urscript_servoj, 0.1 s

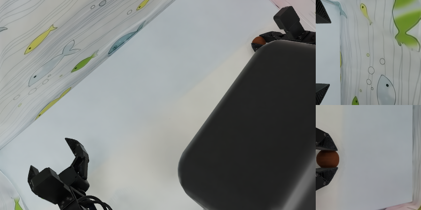R joints 46 -29 -3 -93 -33 9 -1, 148 -410 45, 53 -5 -85, -9 -100 0, 31. L joints 30 11 0 -113 6 21 -5, 373 229 176, 80 -14 -58, -16 -99 1, 103. Camera 147 65 1111, 10 -11 -99, -75 -66 0
servoj([0.8017, -0.5012, -0.0440, -1.6224, -0.5732, 0.1618, -0.0210]) # right
rq_move(178) # right
servoj([0.5235, 0.1918, -0.0002, -1.9671, 0.1110, 0.3682, -0.0893]) # left
rq_move(0) # left

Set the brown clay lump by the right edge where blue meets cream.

servoj([0.7574, -0.4888, -0.0279, -1.5408, -0.5574, 0.1279, 0.0042]) # right
rq_move(196) # right
